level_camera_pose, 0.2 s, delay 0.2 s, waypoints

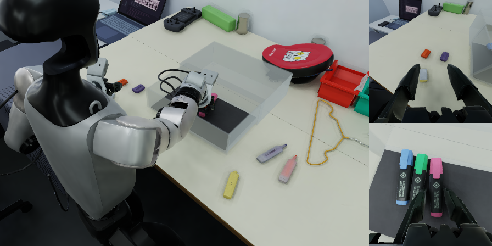R 70 644 738, 24 80 55, 91 1 -42, 33. L -231 589 779, 25 45 86, 96 -1 -28, 52. Camera 667, 0 70 71, 100 0 0
R518661435524580555591501458033 L442647445525545586596499472052

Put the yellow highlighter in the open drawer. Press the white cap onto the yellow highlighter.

R518661435524580555591501458032 L443651443516549586598500482051
